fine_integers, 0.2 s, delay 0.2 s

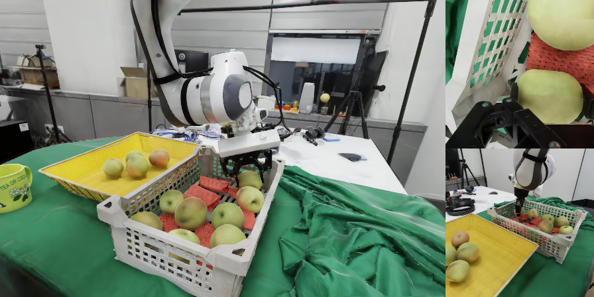R 634 -153 61, 20 -19 -96, -42 87 -26, 65. Camera 93 -297 357, 86 38 -34, 42 -91 5
63364,-15297,6079,-6827,28938,-3496,6499

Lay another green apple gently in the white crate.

64050,-15726,6628,-6725,28651,-3871,2550
